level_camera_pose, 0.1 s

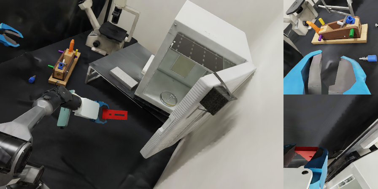R 97 718 575, 59 64 48, -12 -53 84, 49. L -384 667 850, 74 47 47, 24 48 -85, 30. Camera 867, 26 66 71, 93 -37 0
R524679394559564548488447584049 L404667462574547547524548415030

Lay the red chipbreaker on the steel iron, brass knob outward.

R518679402552563557493437577033 L404667462574547547524547415030
